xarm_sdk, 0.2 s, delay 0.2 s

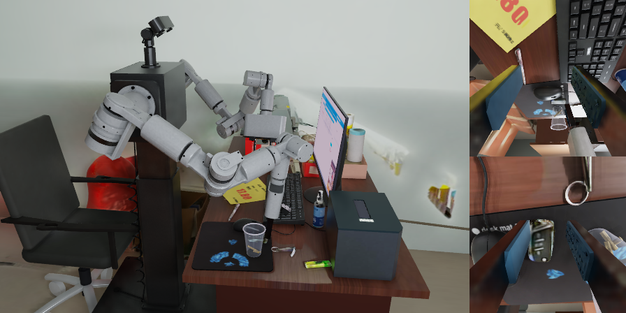R 433 -241 47, -13 1 -99, -6 -100 0, 35. L 394 77 173, -5 -36 -93, 99 -14 0, 48. Camera 446 -1434 743, -10 93 -34, 99 10 0
right.set_servo_cartesian([433.3, -240.9, 46.9, -179.9, 7.4, -3.3])
right.set_gripper_position(317)
left.set_servo_cartesian([394.2, 77.0, 173.0, -179.8, 21.4, 81.8])
left.set_gripper_position(433)

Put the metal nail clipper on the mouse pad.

right.set_servo_cartesian([494.3, -274.5, 65.5, -179.9, 11.3, 11.4])
right.set_gripper_position(210)
left.set_gripper_position(439)
